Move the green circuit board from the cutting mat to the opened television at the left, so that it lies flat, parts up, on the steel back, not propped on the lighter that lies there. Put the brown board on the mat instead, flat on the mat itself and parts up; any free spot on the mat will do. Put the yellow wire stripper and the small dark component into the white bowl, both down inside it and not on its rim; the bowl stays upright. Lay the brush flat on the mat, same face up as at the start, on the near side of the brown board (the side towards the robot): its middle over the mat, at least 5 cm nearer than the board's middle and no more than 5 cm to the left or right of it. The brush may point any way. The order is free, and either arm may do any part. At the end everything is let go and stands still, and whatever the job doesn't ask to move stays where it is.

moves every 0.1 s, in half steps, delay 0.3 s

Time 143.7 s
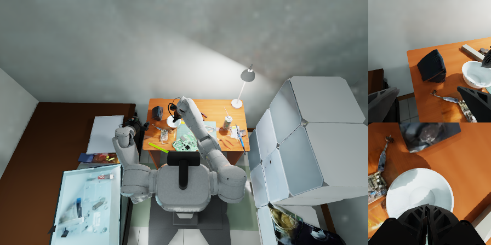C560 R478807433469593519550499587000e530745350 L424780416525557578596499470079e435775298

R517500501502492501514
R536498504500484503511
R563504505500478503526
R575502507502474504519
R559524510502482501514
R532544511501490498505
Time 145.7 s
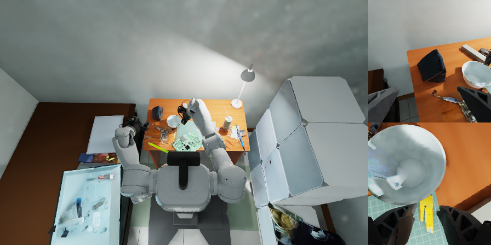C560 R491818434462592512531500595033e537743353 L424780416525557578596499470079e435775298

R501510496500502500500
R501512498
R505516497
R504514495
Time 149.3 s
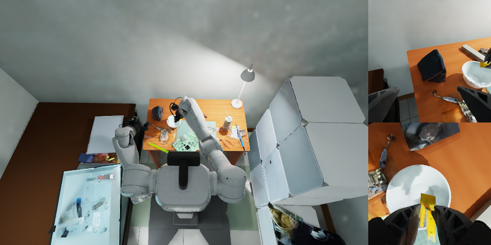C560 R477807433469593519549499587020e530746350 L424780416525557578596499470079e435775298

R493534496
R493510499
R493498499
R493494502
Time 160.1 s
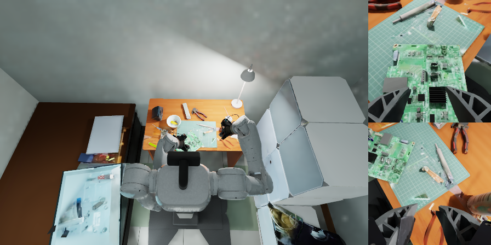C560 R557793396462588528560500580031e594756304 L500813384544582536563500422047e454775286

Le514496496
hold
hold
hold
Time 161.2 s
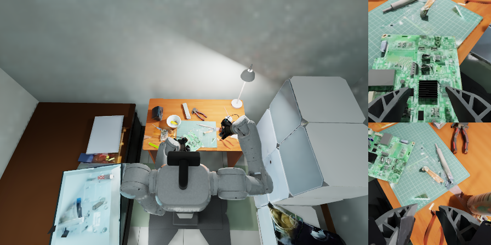C560 R557793396462588528560500580031e594756304 L500817382542584534563499422047e457774283

L504508501494502508500
L503508500e512498507
L503508503e517496496
L503506500
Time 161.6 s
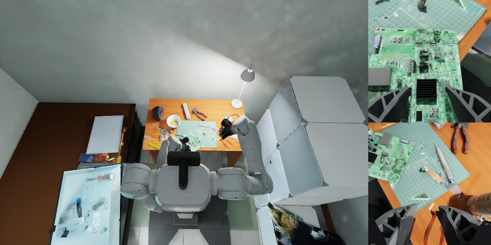C560 R557793396462588528560500580031e594756304 L500819382537588529563499422047e457775286

Re500500500 Le489502501
L502504501
L499506502
Re500500500 L502504501e498500499
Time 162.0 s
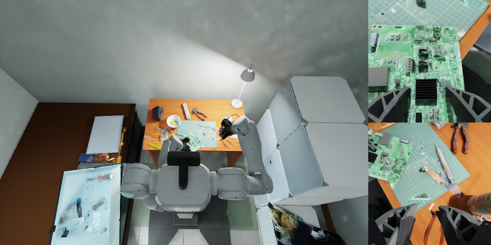C560 R557793396462588528560500580031e594756304 L501820382537588529562499422047e458775287

L502506501e509498495
L500508500
Re500500500 L501504498e494500498
L500506500
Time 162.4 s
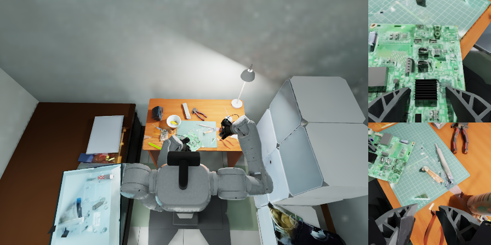C560 R557793396462588528560500580031e594756304 L500822382537588529562500422047e457775287

L500500500
hold
hold
hold
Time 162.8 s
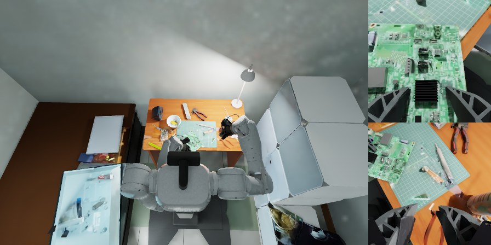C560 R557793396462588528560500580031e594756304 L501822382537588529562499422047e457775287

L500500500500500500460
L500500500500500500460
L500500500500500500465e509498495
L500500500500500500465e509498495
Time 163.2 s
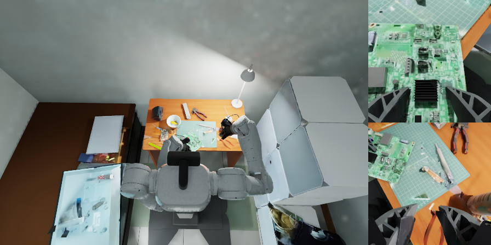C560 R557793396462588528560500580031e594756304 L501822382537588529562499422036e457775287

L500500500501500498465
hold
hold
hold
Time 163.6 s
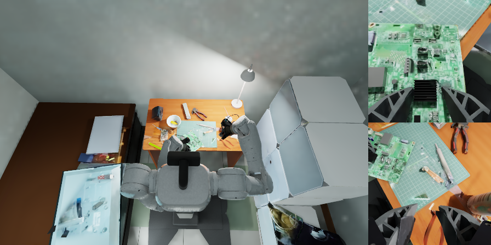C560 R557793396462588528560500580031e594756304 L501822382537588529562500422036e458775287

hold
hold
hold
L500480500
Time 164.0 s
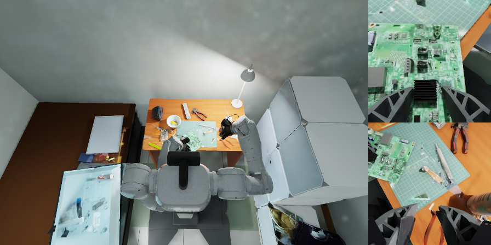C560 R557793396462588528560500580031e594756304 L501822382537588529562500422036e458774287

L500462500
L490434510505498497490
L477418509507496495490e502500504
L434434513508492496490e502500494
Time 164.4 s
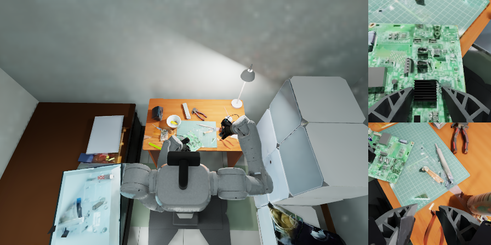C560 R557793396462588528560500580031e594756304 L500819381537588528562499422036e458775287

L406454516507488495490
L382472514504482498490
L381474516504482498490
L376482512503482500490
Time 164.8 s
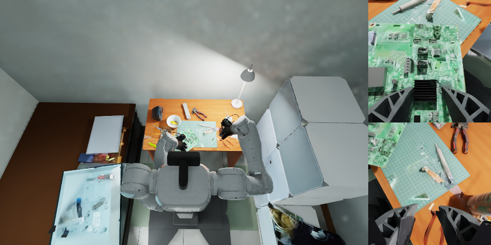C560 R557793396462588528560500580031e594756304 L489807383539586533566499425036e454775287

L366488511503480503490
L367494507502478501490
L366498506500478503490
L364502504500478503490
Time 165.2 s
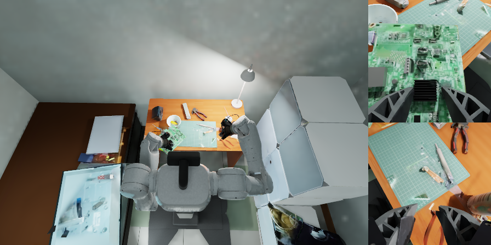C560 R557793396462588528560500580031e594756304 L464803385536585539575498434036e443775285

L362504503500478503490
L365504497499478502490e447490492
L366502490499478502490e441486487
L364504479499476504490
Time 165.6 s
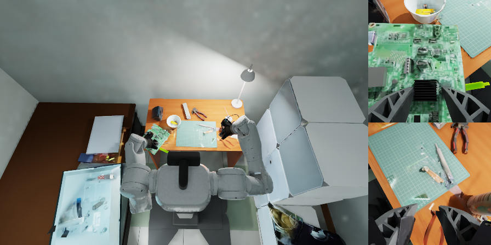C560 R557793396462588528560500580031e594756304 L437804385529585544585499447036e435774284

L367504473499478504490
L372504464499478502490e453480472
L374504455499478502490e448474465
L374508442495478503490
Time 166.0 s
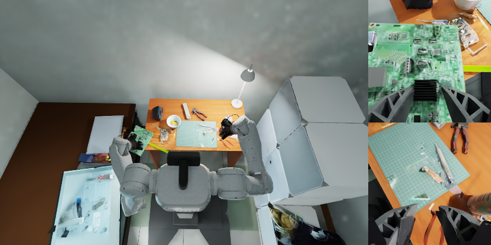C560 R557793396462588528560500580031e594756304 L411805381521586547592499460036e426772281

L379504439496480502490
L384502433499480502490
L389504427499480502490e469468453
L392504424499480502490e462460448
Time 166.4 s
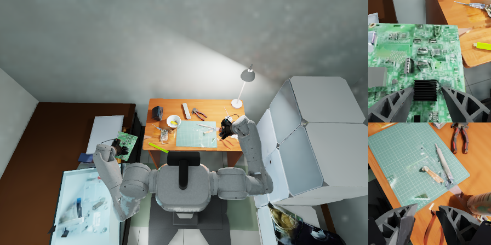C560 R557793396462588528560500580031e594756304 L386806371514587548597499474036e419767274

L388506415495480503490
L391506418497482500490
L393502422500482500490
L392502424499480502490e462460474
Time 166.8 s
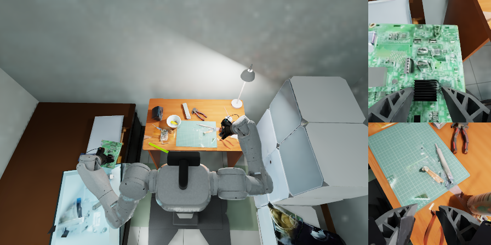C560 R557793396462588528560500580031e594756304 L364807355506587548599500488036e414762268

L393502425497480500490e455452473
L391506415494482501490
L393506419497482500490
L404512428499482502490
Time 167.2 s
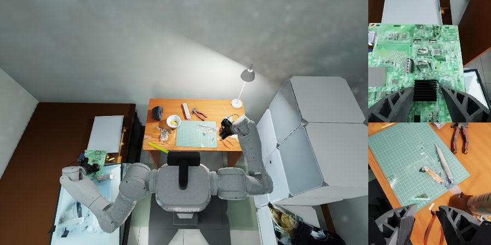C560 R557793396462588528560500580031e594756304 L342807339500588548600499502036e408756264

L414520434500484500490e459462502
L443538453501490498490e466468503
L465554458
L488548480
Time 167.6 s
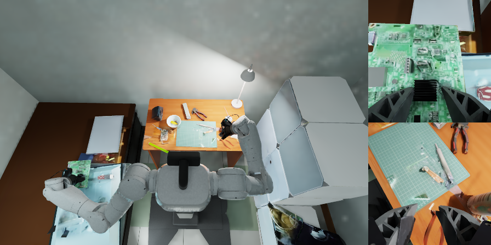C560 R557793396462588528560500580031e594756304 L322810325494588548599500514036e401750264

L494532498
L498514506
L499504504
L498498506
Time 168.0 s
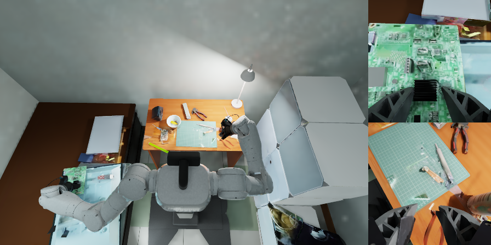C560 R557793396462588528560500580031e594756304 L318819318493588546599499515036e397748266

L498498506
L498498506
L498498506
L499498504
hold
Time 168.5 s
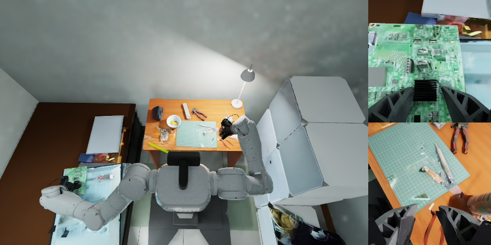C560 R557793396462588528560500580031e594756304 L318820319493588546599499515036e397748266

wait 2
L502504501
L503508503
L504510501
L506510499
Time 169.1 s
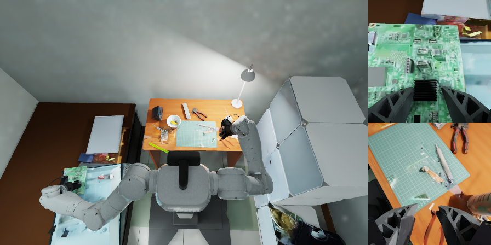C560 R557793396462588528560500580031e594756304 L317820319493588547599500515036e397748267

L506512499
L504512498
L503510497
L501510496
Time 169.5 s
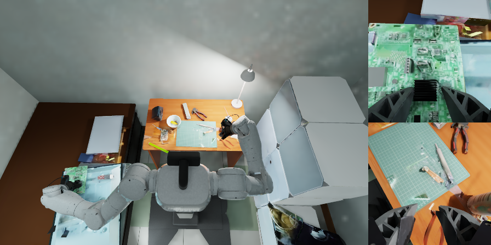C560 R557793396462588528560500580031e594756304 L318821320493588547599500515036e397748267

L503512497
L503510497
L503510497e497494497
L501510496
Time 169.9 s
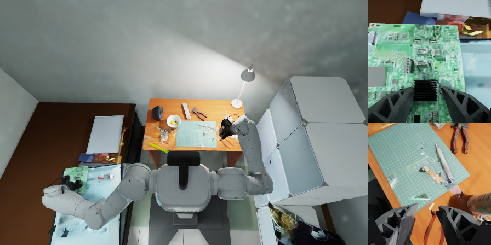C560 R557793396462588528560500580031e594756304 L318823320493588547599500515036e397749267

L501510493
L501510496
L501512496
L500500500
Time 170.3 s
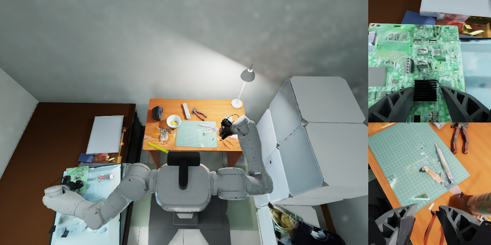C560 R557793396462588528560500580031e594756304 L318824320493588547599500515036e397748267

L500500500500500500490
hold
hold
hold
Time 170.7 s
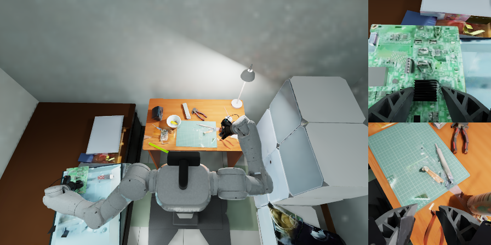C560 R557793396462588528560500580031e594756304 L318824321493588547599500515036e396748268

hold
L501502498500500500514
L501502498500500500512
L501502498500500500510
hold
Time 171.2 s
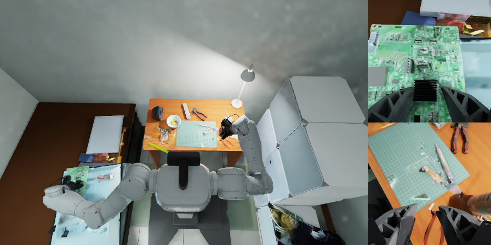C560 R557793396462588528560500580031e594756304 L318824321493588547599500515037e397748268

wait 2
L500478500
L500458500
L513424513502506501500
L529404524502512501500
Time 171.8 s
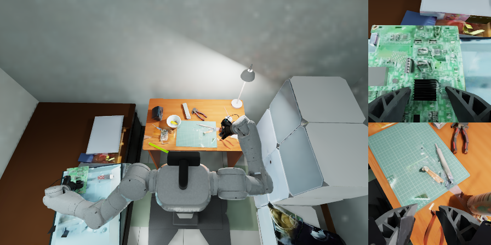C560 R557793396462588528560500580031e594756304 L318823320493588547599500515046e397748266

L560434553504526501500
L589474571506538502500
L605496577506540499500e510496482
L606496582507540498500e502492488
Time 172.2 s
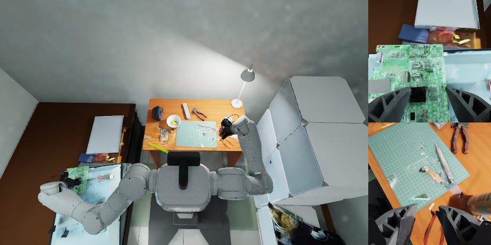C560 R557793396462588528560500580031e594756304 L325808326498587549600500505046e398746262

L605500577503542500500
L606498579506544499500
L608496579504546498500
L612496575501548498500
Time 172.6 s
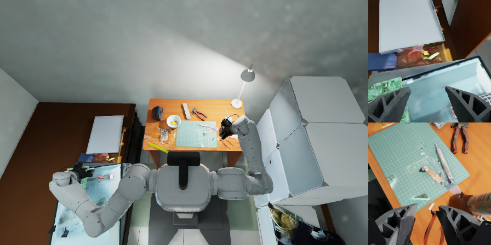C560 R557793396462588528560500580031e594756304 L346808342513585552597500477046e399746260

L614496569499552502500e461474525
L615500564496556502500e452466536
L619504551492560506500
L623504549491562508500
